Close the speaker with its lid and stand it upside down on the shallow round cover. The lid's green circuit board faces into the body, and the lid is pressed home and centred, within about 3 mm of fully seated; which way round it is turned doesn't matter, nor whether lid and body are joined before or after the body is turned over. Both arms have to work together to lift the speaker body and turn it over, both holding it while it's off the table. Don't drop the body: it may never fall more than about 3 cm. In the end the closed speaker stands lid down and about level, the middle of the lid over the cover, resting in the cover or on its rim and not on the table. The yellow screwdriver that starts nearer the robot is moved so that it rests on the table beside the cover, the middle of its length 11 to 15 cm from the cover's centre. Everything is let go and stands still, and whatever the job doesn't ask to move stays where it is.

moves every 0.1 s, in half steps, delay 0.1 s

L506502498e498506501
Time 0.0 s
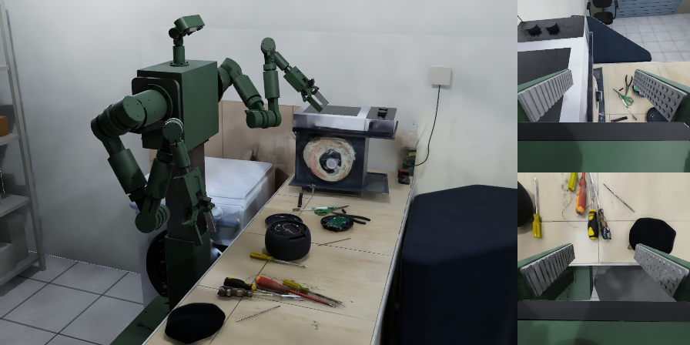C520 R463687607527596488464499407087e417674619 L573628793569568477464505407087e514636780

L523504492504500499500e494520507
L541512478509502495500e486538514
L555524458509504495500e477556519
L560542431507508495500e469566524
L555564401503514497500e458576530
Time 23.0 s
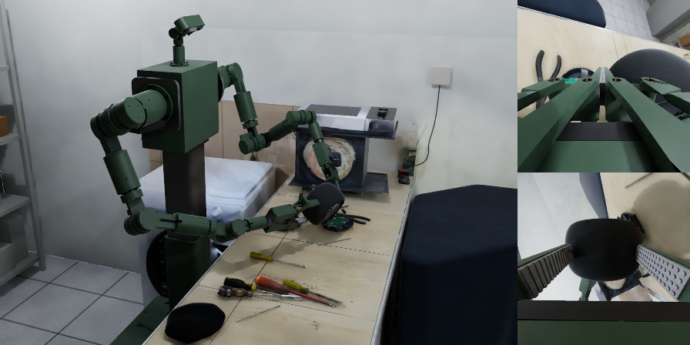C520 R554699695578511561459583537090e416672617 L580697721528575439452456424000e506669816

R517498522515506524500 L514500516502492510500
R510496515509504514500 L509498507501494504500
R510494515511502513500 L509498507500494506500
R516498520517504523500 L514500514502492510500
R512496515509502514500 L509498507500494506500
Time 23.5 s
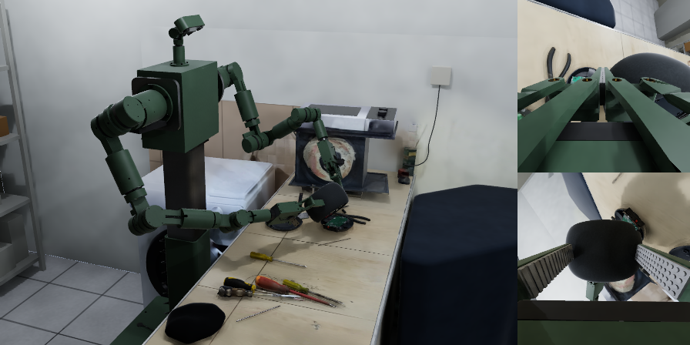C520 R558700699578519559446568550090e421670616 L584697726526578443461455420000e508667815

R512496515509502514500 L509498507500492506500
R516498520515504524500 L514498514502490510500
R509494514509502514500 L507496506502494506500
R509494514509500514500 L507498506502494506500
R516498520518502525500 L513500512502490510500
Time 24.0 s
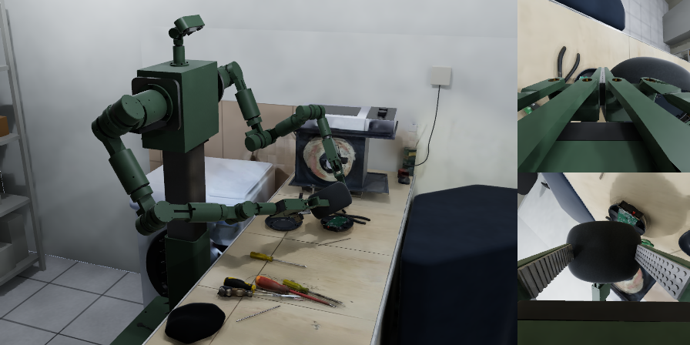C520 R561700703576526560437553557090e429665614 L587698729526581447470455416000e511664813

R518498519518502525500 L516498513502488510500
R518498519518500525500 L513500512502488510500
R510498511509500514500 L506500504500494506500
R508500510508500510500 L505502502500496504500
R510508515515500518500 L507508508502492506500
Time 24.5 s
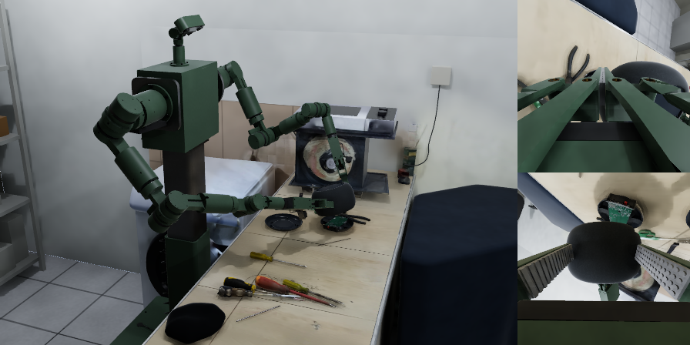C520 R565701706571532563430531564090e440657612 L591698733524584451481454413000e514661812

R510504511512500515500 L507506506502494506500
R508504510511500513500 L505508502500496504500
R508508510511500513500 L505510502500494504500
R508508510509500512500 L504508505501496504500
R508504510509500512500 L503506503501496504500
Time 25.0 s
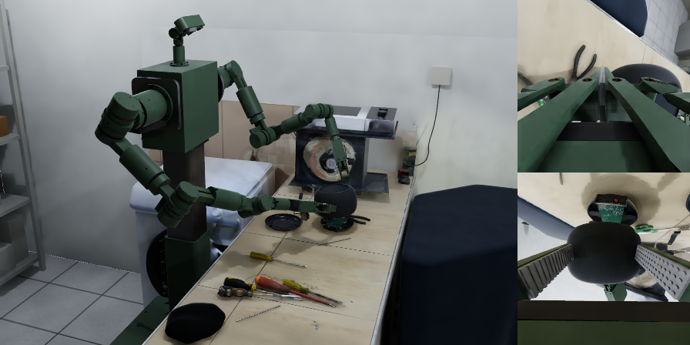C520 R567704709567534566427513567090e447650612 L593701736524585454488455411000e515660811

R507504508507500508500 L503508501
R505504507507500506496 L502506499499498503500
R503504509507500506506 L500506500
R505502507506500504500 L501506502501498502500
R505502507504500505500 L500504500
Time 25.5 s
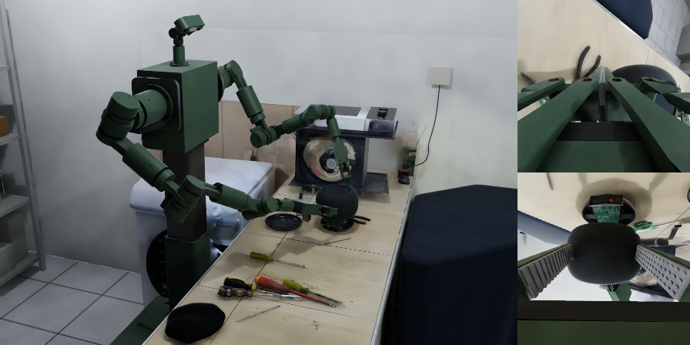C520 R568705710564534568426504567090e452646614 L595703737524586455492456411000e516660811

R505502507504500505500 L499504498499500503500
R504502505 L499504498
R502502506503500503500 L499502498501498502500
R502500506 L499502498
R504500505 L499502498
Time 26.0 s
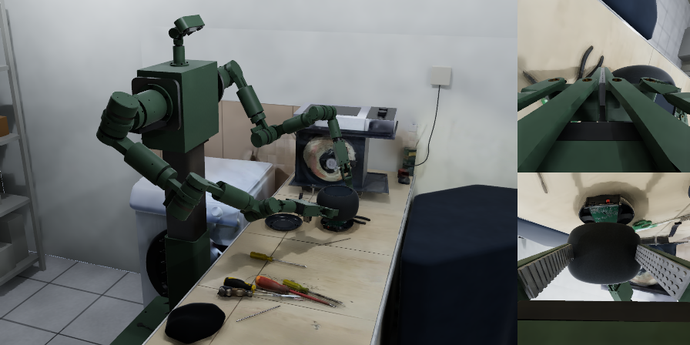C520 R569707711563535569426500568090e454645616 L596704738523587456494456410000e516659811

R504500505 L499502498
R502500506 L499502498
R502500506e496510508 L499502498
R502500506 L499502498
R502500506 L499502498499500503500
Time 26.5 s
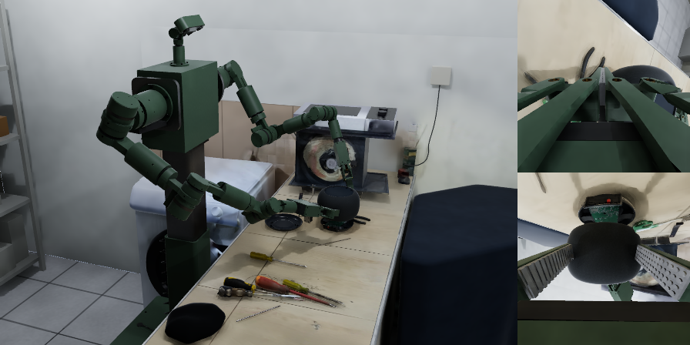C520 R570707712563535569426501568090e454646618 L596705739523587456494456410000e517659812

R502500506 L499502498
R502500506 L499500498
R502500506 L499500498
R501500504 L499502498
L497500497
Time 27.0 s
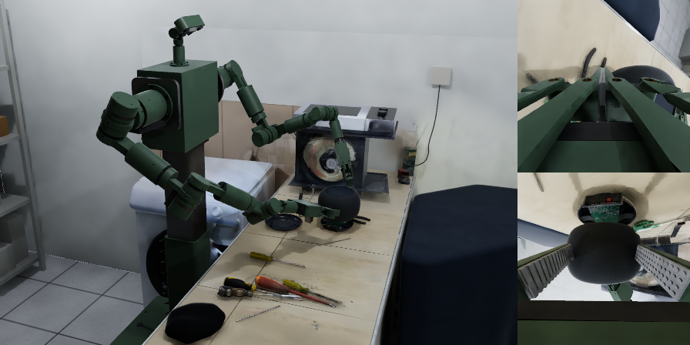C520 R571708713563535569426501568090e454646619 L597705740523587456495456410000e517659812

L496500495
L496500495
L497500497
L497498497
L496498495
L498500494
L498500494
L496500495
L497498497
L497498497
L496500495
L496500495
L496500495
R500504504 L494506496
R498510505 L493512498
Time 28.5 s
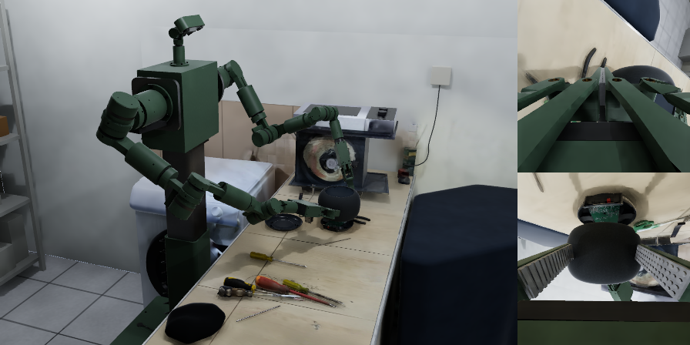C520 R571708713563535569426501568090e454646620 L597706740523587456495456410000e517659812

R496510506 L492514496
R496508506 L492512496
R496508506 L492510496
R498504505 L492508496
R500504504 L494508496
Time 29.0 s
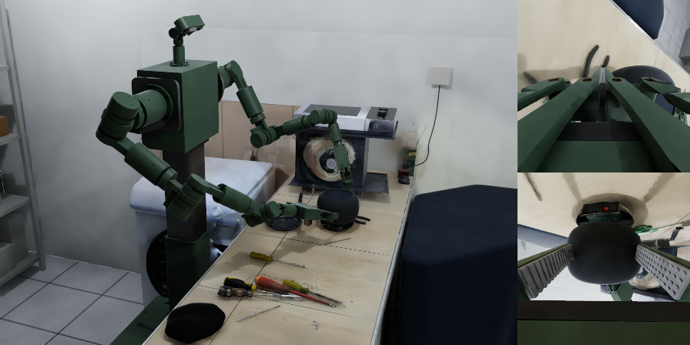C520 R570711713564535569426501568090e453648621 L596709740523587456495456410000e515661813

R499506503 L496508495
R499506503 L494508496
R500504504 L494508496
R500504504 L496506495
R499504503 L496506495
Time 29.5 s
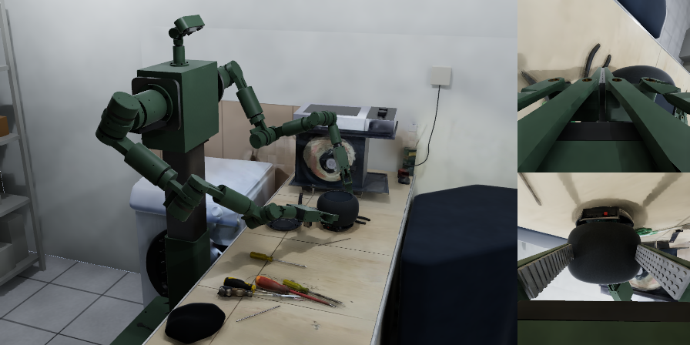C520 R570713714564535569426500568090e453649623 L596711740523587456495456410000e515661813

R499504503 L496506495
R501502504 L496504495
R501500504 L496502495
R499502503e494510507 L494504496
R499502503e494512507 L494504496
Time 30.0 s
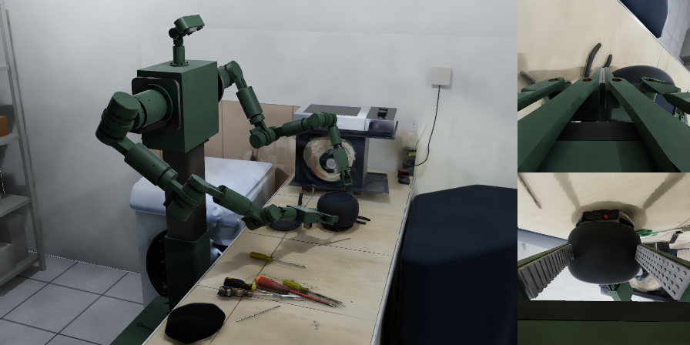C520 R570714714563535569426501567090e453649624 L596712740523587456495456410000e514661813

R499502503 L496504495
R499502503 L496504495
R499502503 L496504495
R501504502 L496506495
R501504502 L496506495
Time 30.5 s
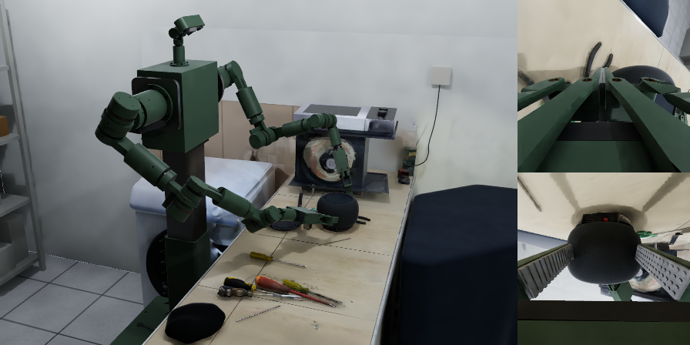C520 R570715713564534569426501568090e452651625 L596713740523587456495456410000e514662814

R499504503 L496504495
R499504503 L496504495
R499502503 L494502496
L494500496
L496502495
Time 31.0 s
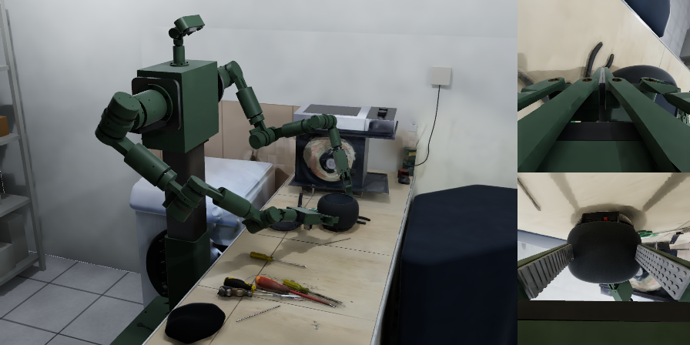C520 R570715714564534569426500568090e452651625 L596714740523587456495456410000e514662814

L495500493
L493500494
L494500496
L496500495
L495500493
R499504503 L495500493
R499504503 L496502495
R498504501 L496502495
L493500494
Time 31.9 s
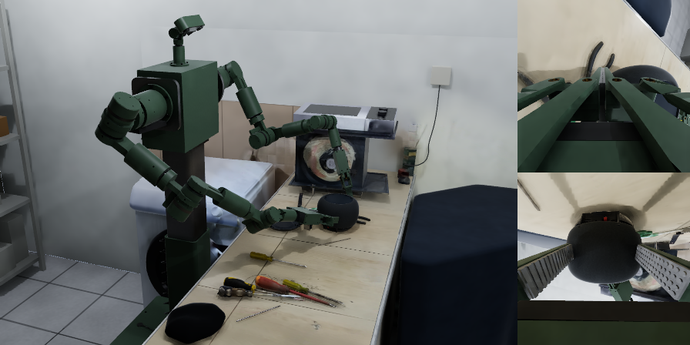C520 R570715714564534569426500567090e452651626 L596714740523587456495456410000e514662814

L493500494
L496500495
L496500495
L495500493
L495500493
L496498495
R499500503 L493496494
R499498503 L493496494
R499494503 L495492493
R499488503 L495486493
R500480500 L495480493
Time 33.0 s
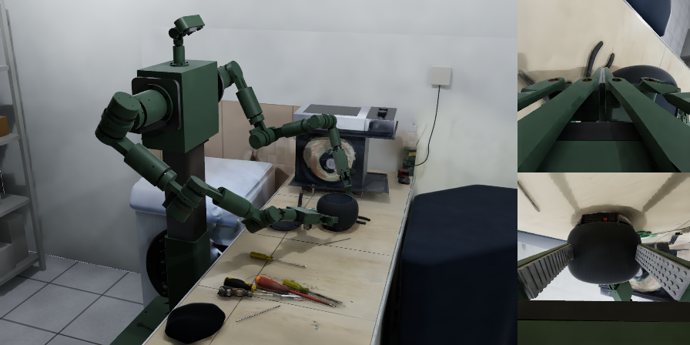C520 R569715714563535569426500568090e452650624 L596713741523587457495457410000e514662813

R500476500 L497476492
R501476502 L497476492
R501474502 L495476493
R501478502 L496480495
R501484502 L498486494
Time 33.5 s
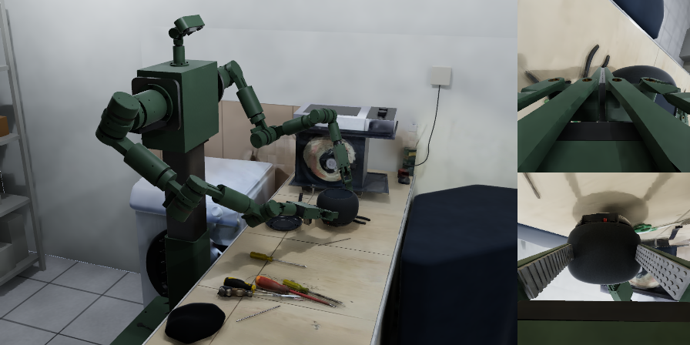C520 R569709714563535569426500568090e453649621 L596707740523587457495456410000e516660813

R501492502 L497492492
R501496502 L495498493
L496500495
L496498495
L495498493
L495498493
L496500495
L496500495
R488498502 L485498495
R477498502 L475498495
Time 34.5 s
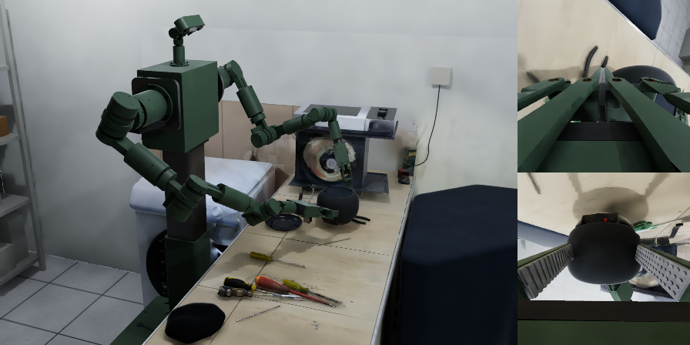C520 R569708714564535569426500568090e452649619 L595706740523587456495456410000e515661813

R482498503 L479500495
R482498503 L477500496
R475498503 L471500496
R473498502 L468502495
R473498502 L468502495
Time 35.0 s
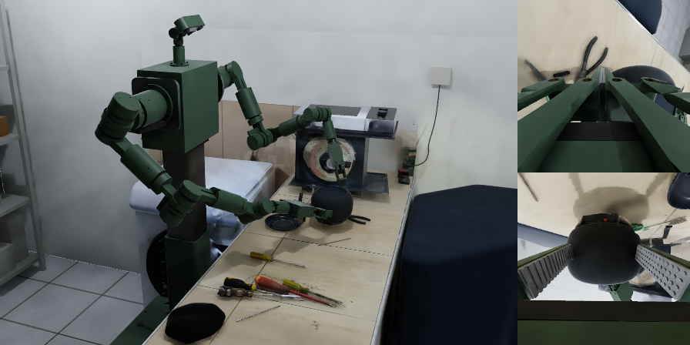C520 R562708714563535569426500568090e447652615 L589706740523587456495456410000e511664813

R472498504 L469500497
R472498504 L469500497
R474498503 L468500495
R480498503 L475500495
R479498501 L475500496
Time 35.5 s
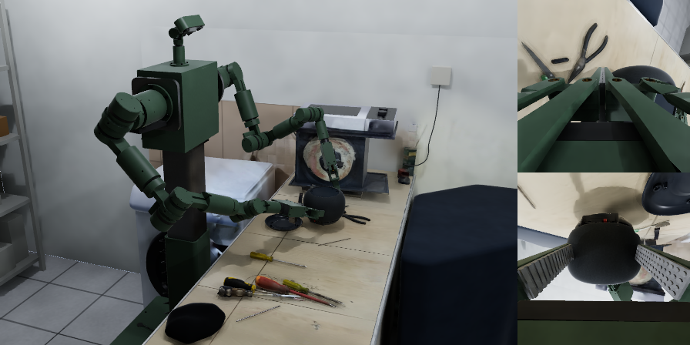C520 R555709714563535569426500568090e440656611 L582706741523587456495456410000e506668813

R474496503 L471500496
R472498504 L470500494
R474498503 L468500495
R474498503 L469500497
R471498502 L469500497
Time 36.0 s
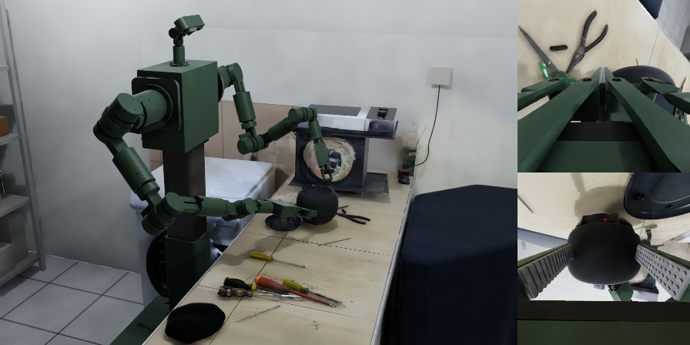C520 R548709714563535569426500568090e434659609 L575706741523587456495456410000e502671814

R471498502 L468500495
R480498503 L475500495
R480498503 L475500496
R474498503 L471500496
R472498504 L468500495
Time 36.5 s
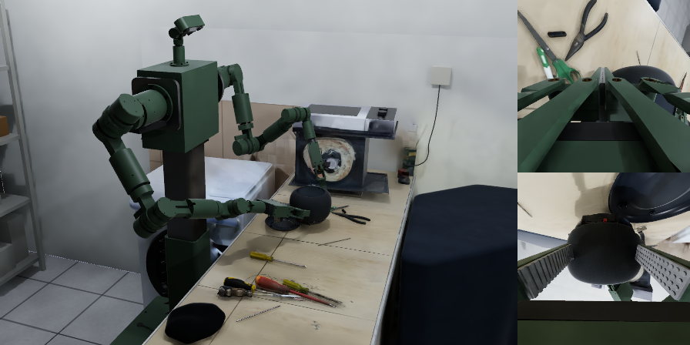C520 R541709715563535569426500568090e428662607 L568707741523587456495456410000e497673814

R474498503 L468500495
R474498503 L469500497
R472498504 L469500497
R471498502 L468500495
R479498501 L475500495
